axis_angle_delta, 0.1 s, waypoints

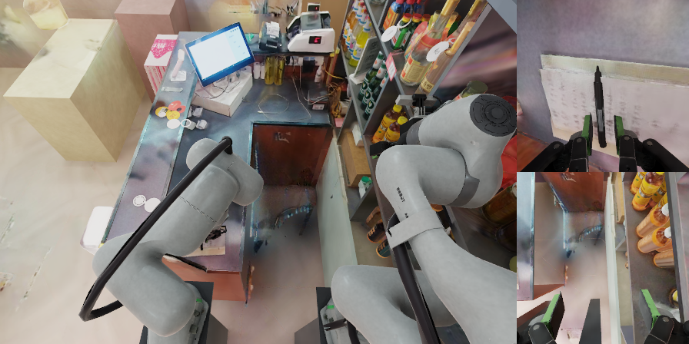R 345 -324 399, 47 -2 -88, 2 -100 3, 88. L 323 296 -275, -6 34 -94, 15 -93 -34, 28. Camera -123 13 991, 55 2 -83, 4 -100 0

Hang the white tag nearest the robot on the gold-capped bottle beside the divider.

right position: 0.0 0.0 0.0
left position: 0.0 0.3 0.0; rotation: -0.03 -0.14 -0.99 0.7; gripper: 2.9
